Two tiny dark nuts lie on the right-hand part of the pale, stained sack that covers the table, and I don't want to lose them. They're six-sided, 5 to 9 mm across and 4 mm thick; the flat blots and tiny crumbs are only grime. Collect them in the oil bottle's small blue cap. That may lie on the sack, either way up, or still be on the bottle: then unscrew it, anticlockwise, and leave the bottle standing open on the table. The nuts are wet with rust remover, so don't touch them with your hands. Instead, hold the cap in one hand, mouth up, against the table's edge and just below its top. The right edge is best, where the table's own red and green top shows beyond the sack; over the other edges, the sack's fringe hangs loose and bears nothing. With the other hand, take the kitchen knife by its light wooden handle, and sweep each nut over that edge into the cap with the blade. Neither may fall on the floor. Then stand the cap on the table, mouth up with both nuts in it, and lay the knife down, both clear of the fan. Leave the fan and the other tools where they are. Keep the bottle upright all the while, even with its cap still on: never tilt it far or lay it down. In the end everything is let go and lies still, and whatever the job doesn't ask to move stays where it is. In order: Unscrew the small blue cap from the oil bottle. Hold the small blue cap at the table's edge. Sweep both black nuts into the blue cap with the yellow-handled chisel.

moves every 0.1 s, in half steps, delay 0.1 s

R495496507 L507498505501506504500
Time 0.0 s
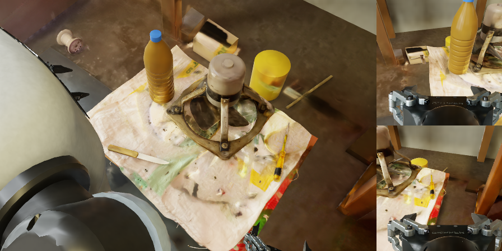C559 R556705302532560573592499460103e468627190 L427704405566558547558500419104e334626299

R490492513500496500500 L512494511501510507500
R480482532503490500500 L529484523503524516500
R473474546503488500500 L539480532503536526500
R461462566503484500500 L557468547505546532500
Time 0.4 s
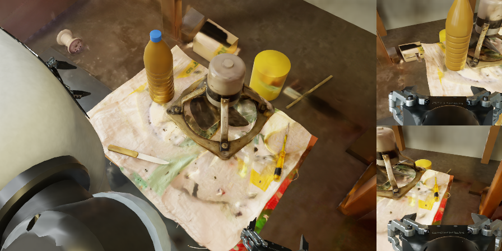C559 R553703306529559575593500464103e470627189 L430703408565565539548505412104e331625310

R453454578504480499500 L562468550506550536500
R449448586507476499500 L566464555508554538500
R448450584506476501500 L563470554506554536500
R449450586504478499500 L560470557506552536500
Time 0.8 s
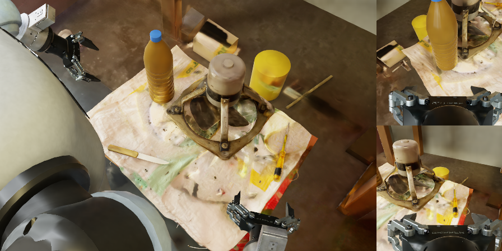C559 R543694321518557580597501478103e476629190 L442698417556581517509515402104e330621348

R447448587504478499500 L554470556506552539500e579448684
R446450588506476501500 L554464556508552538500e599476649
R447454587507476499500 L553462555506552539500e617502624
R445460587506478501500 L557454551506552539500e631506610
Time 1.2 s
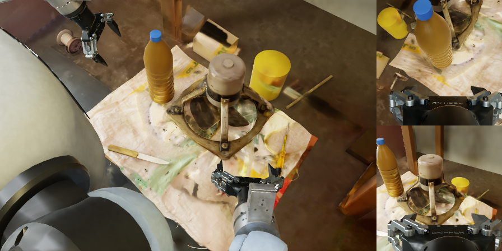C559 R533685339505555583600501494103e487635195 L451693425534594502467514407104e345614382

R442464587504476499500 L558452548506552536500
R441470589506478498500e570536554 L556444540502552527500
R441476589504482499500e564538562 L554440534494552521500
R439486589503484500500 L547422529482552507500
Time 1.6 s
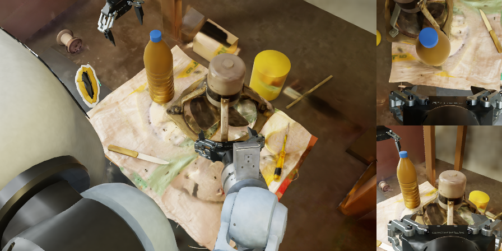C559 R521678357492552585600501509103e499643205 L462684431510599493431502428104e370611401

R440488591503484500500 L536404528475552498500
R437496590504486502500 L524398519473550496500
R439502589504486502500 L516400507473550496500
R436510586503486500500e526532585 L511416504477550498500
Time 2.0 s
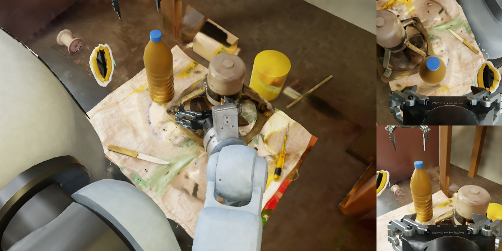C559 R508676375483550585598501520103e506652222 L471666429506594467407493463104e388582412

R437512588503486500500e525528588 L508430506483548498500e635334482
R438512585503486500500 L510460500521534501476
R440512585502486499500 L513484497558520499476
R449512570500488500500 L524496457552522494467
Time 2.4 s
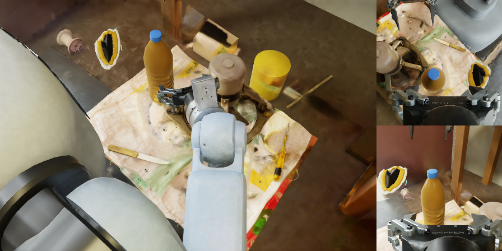C559 R495678393474548584596500529103e509658238 L475655430498595470401495491090e405553411

R459510557501492502500 L522514448543522496480e491440476
R474510537500494500500 L512518464529514497483e500464484
R481506524e516498526 L506510472517510499492
R493502511e515496511 L501504489508504501500
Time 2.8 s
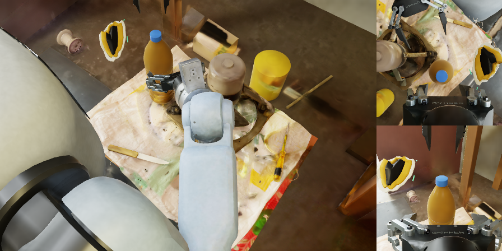C559 R487679403469548582594500535103e510660250 L480657423500600498400500501061e401542406

R497504503 L501502492
R502504499
hold
hold
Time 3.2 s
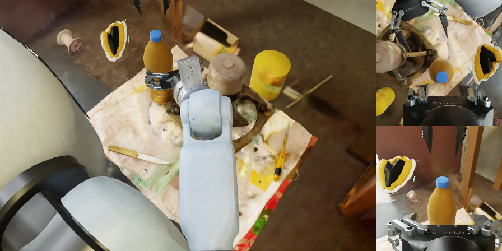C559 R487679404469548582594500535103e511660252 L480657422499600501400499503059e402541406

hold
R495508512 L500512500
R491514523 L499524498
R479528553 L500542497
R471542575 L500554497
R468544575e503500570 L499560496
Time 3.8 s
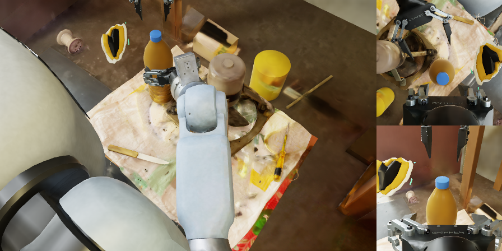C559 R484684411469548582594500535103e510661258 L480663422499600501400499503059e403543407

R475542564e512494562 L499560496e507540515
R484532547500498500491 L500548497e504536515
R484522534498498501491 L502536496
R494514518498500501460 L504518499
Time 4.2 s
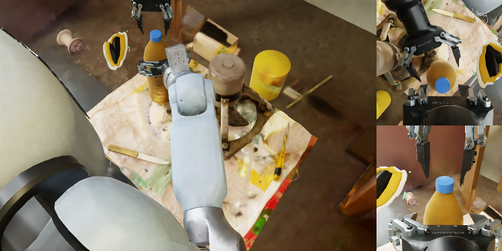C559 R480691423469548582593500535099e510661269 L480674421499600501400499503059e406549410

R495502507500500500460e508496506 L502506499
R498500501500500500460e511496501
R500500500500500500460
R500500500500500500460
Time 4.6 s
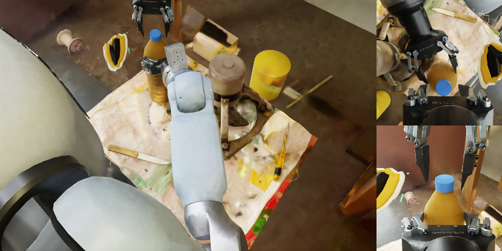C559 R479692425469548582593500535074e511660271 L480675421499600501400499503059e406550410

R500500500500500500460
R500500500500500500460
hold
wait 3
L501500502499500498484
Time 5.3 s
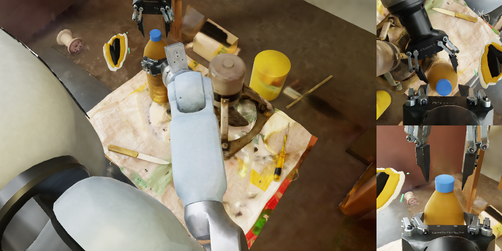C559 R479692425469548582593500535074e511660271 L480675421499600501400499503059e406550410

L501502504499500498484
L499502506500500500460
L500502503500500500460
L500500500500500500466
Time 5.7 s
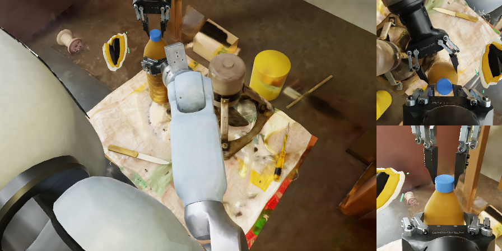C559 R479692425469548582594500535074e511660271 L480675422500600500400500503032e406551410

L500500500500500500471
L500500500500500500471
L500502500500500500471
L500500500500494500490
L500500500500486500490
L500500500500472500490
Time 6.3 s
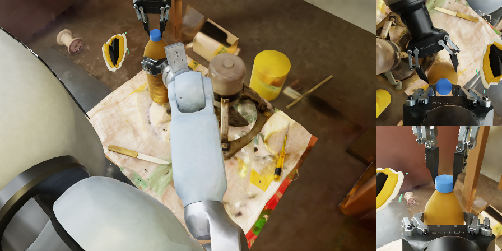C559 R479692425469548582594500535074e511660271 L480675422500600500400500500030e406551410

L500500500500462500490
L500500500500448500490
L500500500500438500490
L499498498500434500490e481526508
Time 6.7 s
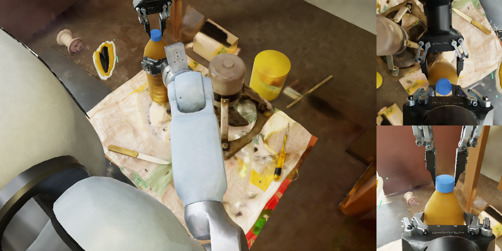C559 R479691425469548582594500535073e511660271 L481675422499600500406500466030e405552410

L499498498500432500490e479530509
L500498497499432498490
L502500499500434500490
L502500499498434501490
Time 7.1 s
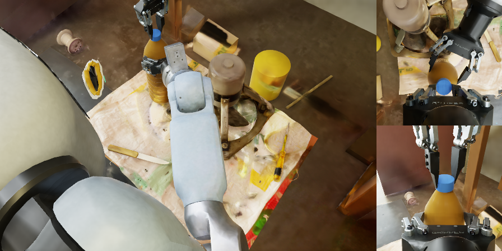C559 R479691425469548582593500536073e511660271 L480675422499600501435500424030e403555411

L502498499499432498490
L494492502501430502490e597376441
R496500501 L491488502503426503490e591396438
R496500501 L491488502501434504490e573424448
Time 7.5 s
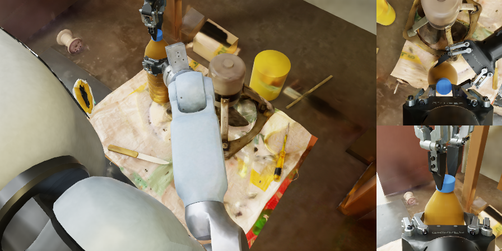C559 R480691425469548582594500535073e511660271 L481675422501600499476499403030e413542406

R496502501 L491490502500444503490e555448457
R496502501 L493494501501468502490
L494498499501484502490
L497498497500492500490e519486485
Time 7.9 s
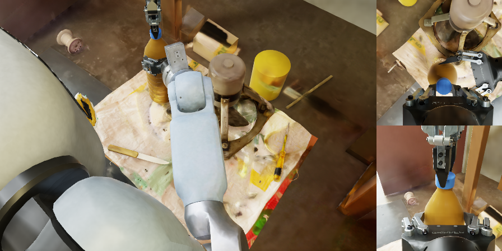C559 R479691425469548582593500535073e511660271 L481673422500600500509500400030e423533399

Le520488486
hold
hold
hold
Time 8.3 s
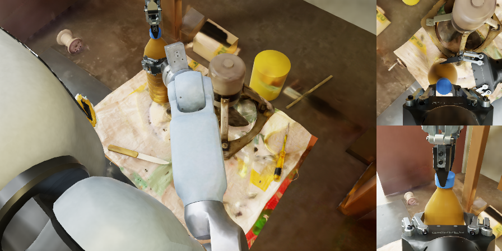C559 R479691425469548582594500535073e511660271 L481673422500600500512500401030e424531397

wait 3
R500500500500500500532 L500496497498500501504
R500500500500500500532 L500492497
R502500499500500500527 L500482500e527474470
R501494502503500500511e527490501 L502474506e531464462
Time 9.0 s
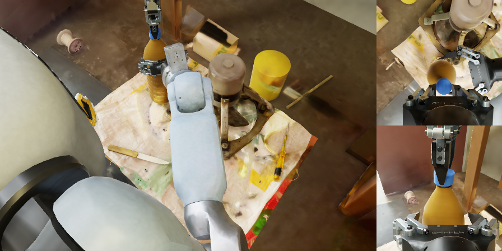C559 R479692425469548582593500536097e512660271 L480672420500600498512498401030e425530396

R505488491e538486492 L499468514
R512484480 L499470511
R519470456 L502470506e511474473
R525460436 L504470502e517472468
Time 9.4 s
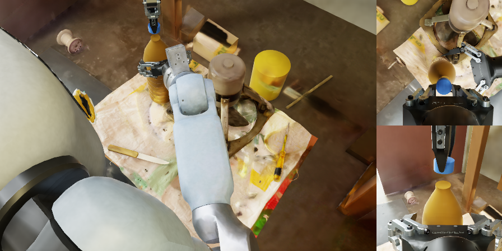C559 R480690421469548582593500536103e516658268 L480666421499600498512498401030e428525391

R531452428497504513500e536484427 L505476503502502496500
R526446427496508524500e528484427 L504482502500502490500
R528456443493514539494 L504488499494504484500
R522468454489518553494 L504490499492506478500e458494509
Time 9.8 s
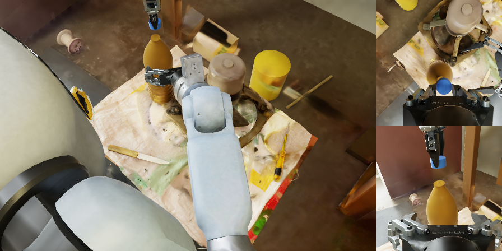C559 R486682407466546582594513532102e520657255 L481662419504600497510496401030e426521388

R525474461487520557488 L506490498490508472500e446498516
R522474464486522558488e480502457 L503488495487508469500
R523474465486522558488e487498459 L505488493486508467500
R526478463486520555488 L506490492486508467500
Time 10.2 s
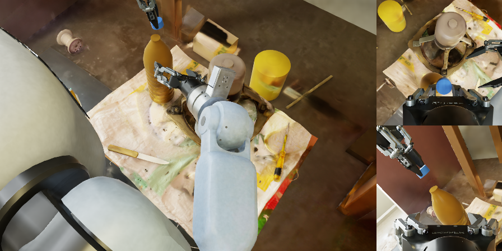C559 R490676399460538583583554515089e514658245 L483660417525596487501486401030e414522392

R528478464487520557488 L510492490485508466500
R526478466487520557488e506486457 L510494487485508466500
R525480467484520557488e506486457 L512498483486508467500
R523480468483520555488 L514498483486508467500
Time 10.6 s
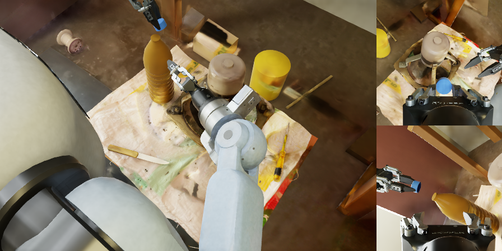C559 R496671392457528586552585498074e511657237 L485658414546585474489476404030e400528399

R521478469486520555488 L521500475485508466500e444562533
R520476471487520557490e493488459 L526502471485508466500e450568533
R520478474486520558494e514478457 L533504458485508466500
R518484472484518557500 L537506451488508466500
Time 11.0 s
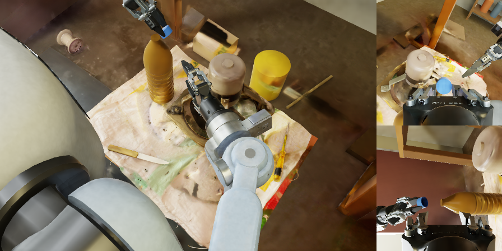C559 R501666386460519590510598484060e507656229 L490658406563567461476469408030e391540405

R516482472484518557500 L538510445487508469500
R520482474484518557500e508476460 L538512443486508470500
R515480477487516550500e518474462 L536512450487506475500e501574523
R508488478486512543500 L531514459489504478500e501570520
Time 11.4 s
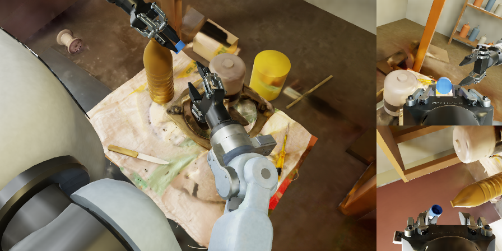C559 R506662381467512594467591476059e507652222 L498659394573547451462468413030e391553410

R500490484491506530500 L527508470492504481500
R501496489494504518500 L521508475493504485500
R499500496496502508500 L515506487497502490500
R496500498 L509506495
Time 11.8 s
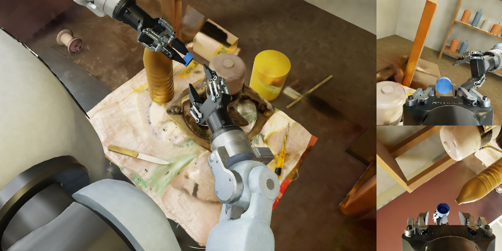C559 R507660378470511595449582474059e506650218 L502661387577534446455467417030e392563413

R494500499 L506502501
R494500499 L505500503e491512502
R494500499 L504500505e490512500
R494502499 L504500507
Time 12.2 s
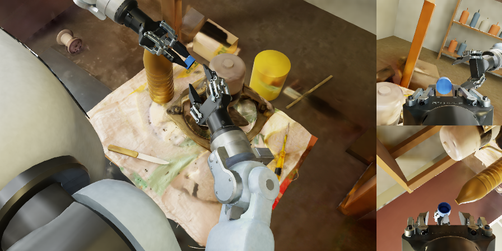C559 R507660378470511595449582475059e506650218 L503661386577533445454468417030e392565413

R496502498 L502502506
L501502507
L499502506
L501502504
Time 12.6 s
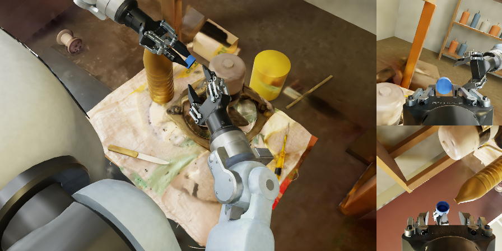C559 R507660378470511595449582474059e506650217 L503661386577533445455468417030e392565413

hold
hold
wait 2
R497500513500500500495
R493502524500500500495
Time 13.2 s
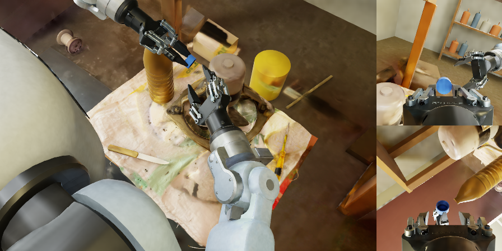C559 R507660378470511595449582474058e506651218 L503661386577533446455468417030e392565413

R487504541501500502488
R485508554501500502489
R489506543500500500490
R493504526500500500495e481518531 Le490510500
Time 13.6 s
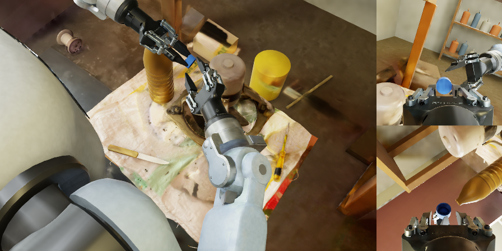C559 R504661386469511595448582474046e506654225 L503661387577533446455468417030e392566413

R496502517e478514521 Le490510500
R497500513
R501500507500500500494
R501502504500500500494
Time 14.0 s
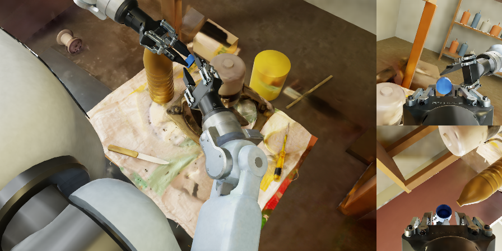C559 R503661389469511595449582474043e504657229 L503661387577533446455468417030e391566413

R500502503500500500488
R498500501500500500488
R500498500500500500488
R500500500500500500488
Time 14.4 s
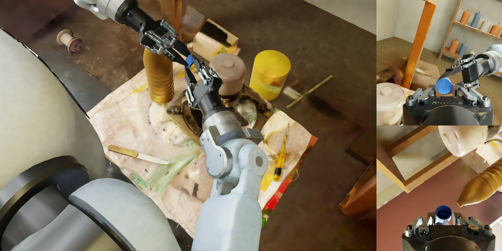C559 R503662390469511594449582473031e504657229 L503661386577533446455468417030e391566413

R500500500500500500488
R500500500500500500494
R500500500500500500494
R500500500500500500494 L500500500499500498519
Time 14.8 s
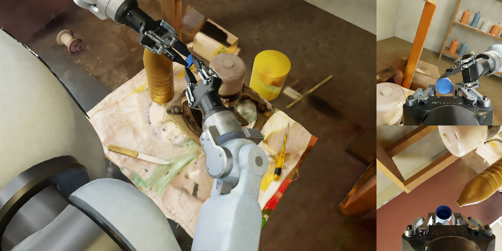C559 R503662390469511594449582473030e504657229 L503661387577533446455468417030e390567413

R500500500500500500504 L500500500499500498519
L500500500500500500514
hold
hold
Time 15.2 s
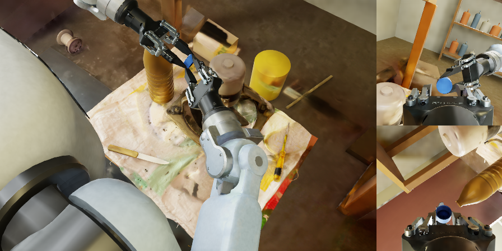C559 R503662390469511594449582473030e504657229 L503661387577532446455468417048e390567413

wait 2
L488496505
L479492512
R508506494502498496500 L452490521501500502500
R517514486504494489500 L431490523504500505500
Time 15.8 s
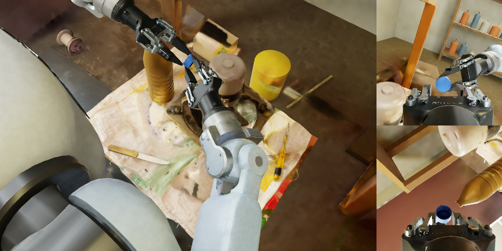C559 R503661389469511594449582474030e505657229 L500660388577533445455468417048e387566412

R542536466506486472500 L417522490510498512500
R559550452511478460500 L415550450515500521500e420490475
R577566439512474451500 L419572432516502529500e435496478
R583574434512472446500e680380474 L430576443520500528500
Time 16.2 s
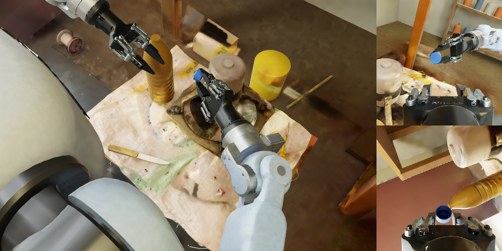C559 R510668382459512590473593476030e515650226 L483668385572547449459471414048e375563409

R587578429513470443500e700346491 L437590451524502532500
R586584422513466440500e651366513 L439600457525502537500
R590588418512466439500e585418521 L443602462525502537500e530508511
R594580425511468441500 L443604462522502536500e538524518
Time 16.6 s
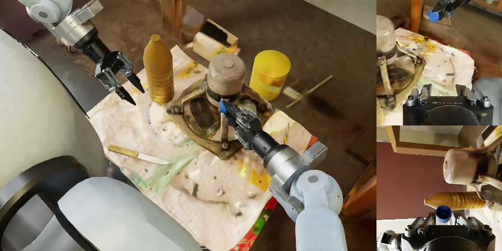C559 R526681367445521581518597487030e544629225 L469688377557572461465478409048e375561409

R591572431514470445500 L444608460522502536500
R593570431514472445500 L445608462525504537500
R589572429514472445500e528470521 L451606463527504542500
R589568429515472446500e524476519 L459606466528504547500e620580518
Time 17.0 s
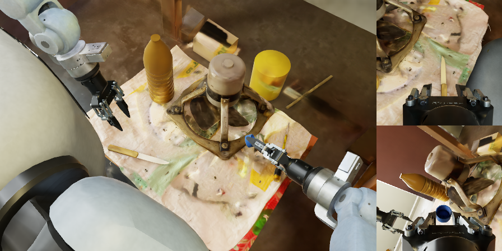C559 R542696353439537570558581507030e551623229 L458711372533592478471488405048e390568413

R590570426514470445500 L483584476527506542500e620580505
R588570428514470445500 L497566487525502537500
R580574437514470445500 L509540495519502523500
R572578443514470445500 L506526495511502514500e587514483
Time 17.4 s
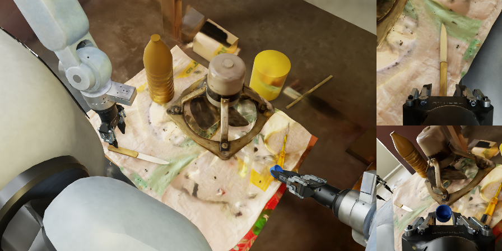C559 R559711338443555562581548533030e554620233 L453727369504600497471498404048e413580414

R558596457515472452500 L503512500505502506500e568490485
R551614468513476459500 L504504507
R535616479508482465500 L499502508
R531606485507486468500e477552550 Le528484493
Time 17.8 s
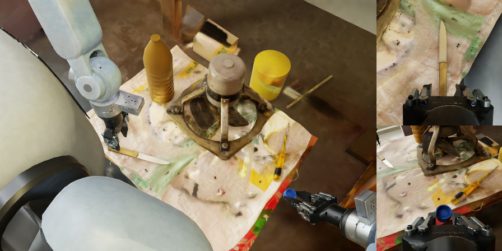C559 R569732331452567557583514554030e553625240 L454729369500600500470500404048e424581412

R521572491505490478500e479540538 Le535482489
R512546493501496489500 L499498506
R511518494
R504504499
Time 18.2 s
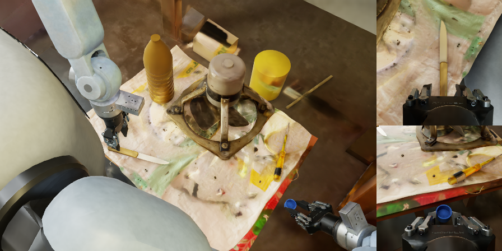C559 R572745329458571556580500560030e550632247 L454729369499600500470500405048e427579411

hold
hold
hold
hold
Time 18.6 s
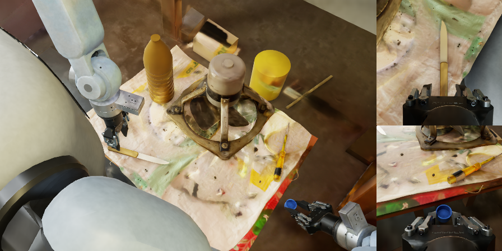C559 R572745329458571556580500560030e550632247 L454729369500600500470500404048e428579410

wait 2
L502512499
L502524499
L500546497500498500487
L500560497500498500487
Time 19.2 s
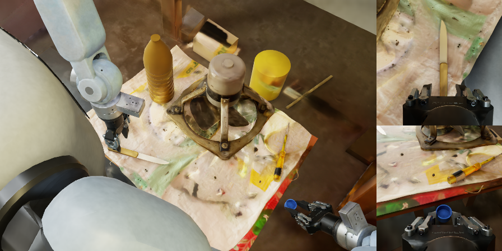C559 R572745329458571556580500560030e550632248 L454733369500600500471500404046e429582410

L499548498500500500489
L501530502
L501520502
L500516500
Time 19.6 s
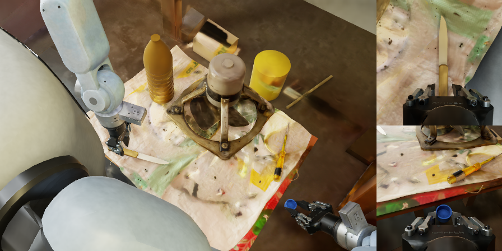C559 R572745329458571556580500560030e550632248 L454741368500600500471500404034e431589409

L500510500500500500467
L501504502500500500467
L501502502500500500479
L501502502500500500483
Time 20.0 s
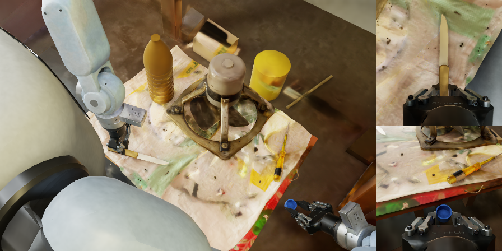C559 R573745329458571556580500560030e550632248 L454742368500600500471500404018e431590409

L501502502500500500483
L501502502500500500483
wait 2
L500488497
L501474492
L511450478496496498490
L520432465493492498490
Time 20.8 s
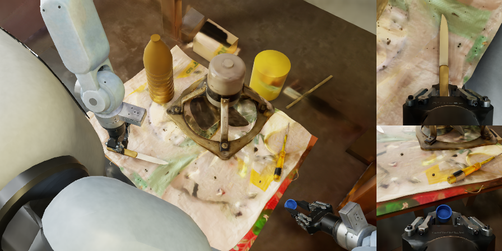C559 R573745329458571556580500560030e550632248 L454739367499600499472499404018e430588409

L541446461476474493490
L555468457461456490490
L564484471460448492490
L571488467458448490490
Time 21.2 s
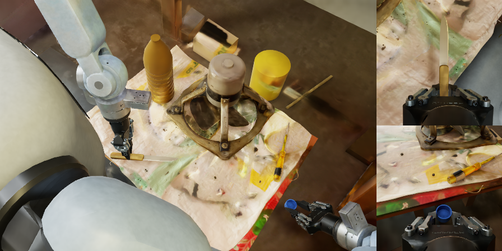C559 R573745329458571556580500560030e550632248 L462729357505598479494479402018e422583412

L572492464458448490490
L570494463457448491490
L580494455457450491490e449572495
L587498452460452492490e457582489
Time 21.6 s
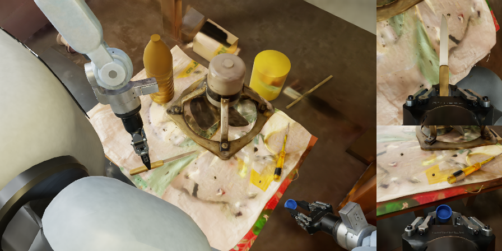C559 R573745329458571556580500560030e550632248 L477726348525585454526448418018e413592413

L601500437462454492490
L609504431464456494490
L612504426464460494490
L609508428466462494490e506606454
